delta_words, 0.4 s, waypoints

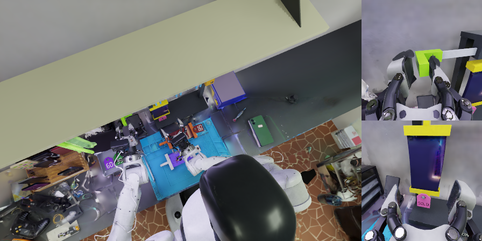R -59 1028 269, -58 -18 79, 81 -2 59, 89. L -250 903 245, -21 -26 94, 97 1 22, 22. Camera 1228, 0 96 27, 100 0 0

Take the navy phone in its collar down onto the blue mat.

R left 28 up 18 away 30 tipaway 6 cw 11 tipleft 4 open 12 L right 0 tipaway 0 close 1
